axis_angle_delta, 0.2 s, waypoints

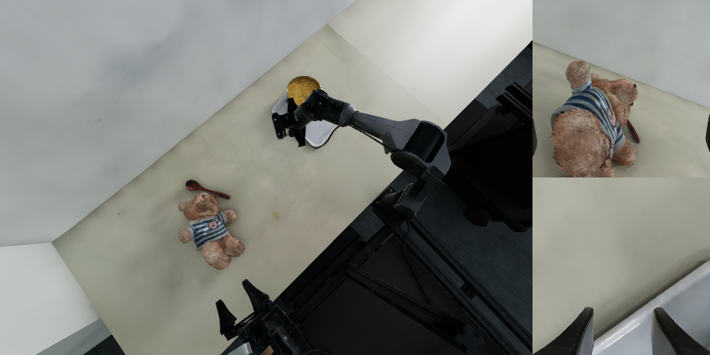R 451 -209 106, 25 5 -97, 86 -47 20, 32. L 186 273 217, 98 -11 -13, -5 -91 42, 99. Camera 259 83 826, 16 -15 -98, -69 -73 0

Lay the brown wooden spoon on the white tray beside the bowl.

right position: -0.1 3.7 0.8; rotation: 0.56 -0.45 -0.70 6.2; gripper: 3.3
